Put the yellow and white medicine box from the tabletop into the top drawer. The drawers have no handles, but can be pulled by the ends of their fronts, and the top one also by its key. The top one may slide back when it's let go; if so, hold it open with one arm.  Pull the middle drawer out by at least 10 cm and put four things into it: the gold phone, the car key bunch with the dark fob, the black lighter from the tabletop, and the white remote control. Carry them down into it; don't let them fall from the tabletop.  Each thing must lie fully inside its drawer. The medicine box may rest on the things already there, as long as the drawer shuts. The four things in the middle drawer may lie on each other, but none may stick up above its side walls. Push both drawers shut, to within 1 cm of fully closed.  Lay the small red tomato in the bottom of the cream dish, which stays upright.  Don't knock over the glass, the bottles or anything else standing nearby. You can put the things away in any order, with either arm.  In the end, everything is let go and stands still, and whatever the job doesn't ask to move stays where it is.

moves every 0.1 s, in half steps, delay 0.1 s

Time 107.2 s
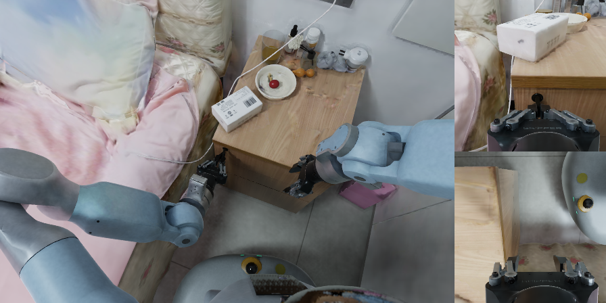C568 R543687302473596511463500407057e613549257 L503716335532550580593499464007e408622281

L503502505
hold
L502502502500502500525
L502502502500502500525
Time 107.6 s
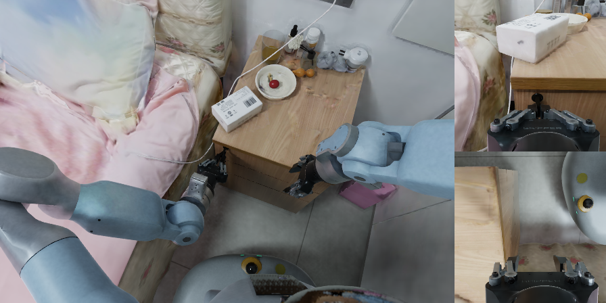C568 R543687302473596511463500407057e613549257 L503717336532550580593499463008e409621282

L500502502500500500521
L497502504500500500506
L497502504
L497502504
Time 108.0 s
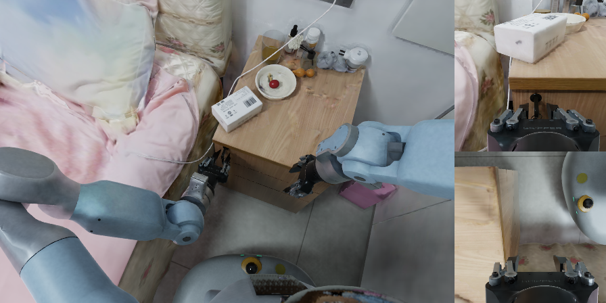C568 R543687302473596511463500407057e613549257 L504717336533550580593499462030e409621282

L497502504
L498502502
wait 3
L487488483
L476476467
